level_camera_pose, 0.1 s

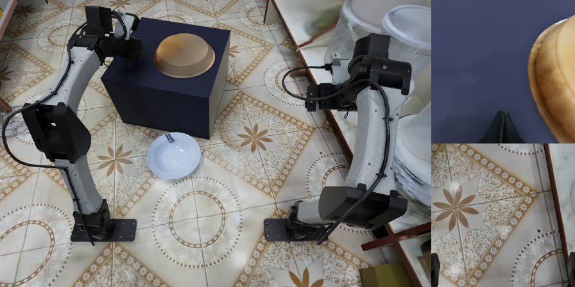R 313 519 457, -1 87 50, 100 0 1, 98. L -259 544 729, 32 57 76, 93 -2 -38, 0. Camera 829, 1 85 53, 100 -1 0
R578630364499587550600500501098 L435636432532557576593498462000

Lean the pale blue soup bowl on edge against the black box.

L439633435537552577591499458000
